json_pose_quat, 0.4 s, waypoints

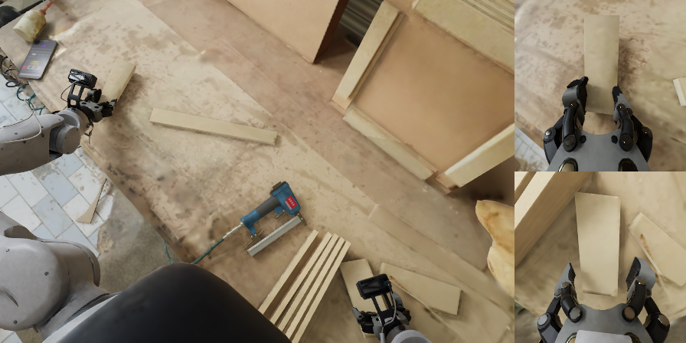R 364 -246 46, 28 33 -90, 84 -54 6, 98. L 305 736 34, 72 40 -57, 44 -90 -9, 39. Camera 205 4 915, 25 22 -94, 66 -75 0
{"right": {"position": [0.364, -0.246, 0.046], "rotation": [0.077, -0.853, -0.473, -0.208], "gripper": 0.098}, "left": {"position": [0.305, 0.736, 0.034], "rotation": [0.142, -0.867, -0.179, -0.442], "gripper": 0.039}}

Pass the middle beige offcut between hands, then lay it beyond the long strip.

{"right": {"position": [0.362, -0.246, 0.022], "rotation": [0.079, -0.852, -0.475, -0.204]}, "left": {"position": [0.305, 0.735, 0.023], "rotation": [0.142, -0.869, -0.177, -0.440], "gripper": 0.000}}
